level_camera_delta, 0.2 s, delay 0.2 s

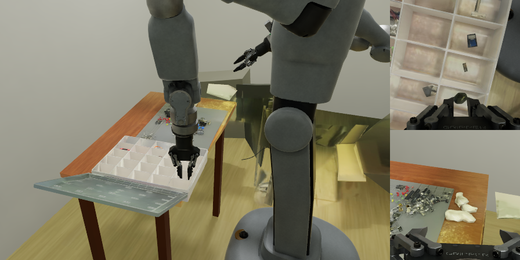R 176 458 1372, -80 59 10, 11 -1 99, 102. L -30 620 769, 1 100 0, 100 -1 -8, 19. Camera 648, 0 50 87, 100 0 0

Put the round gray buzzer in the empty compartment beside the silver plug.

L497509501500500501495
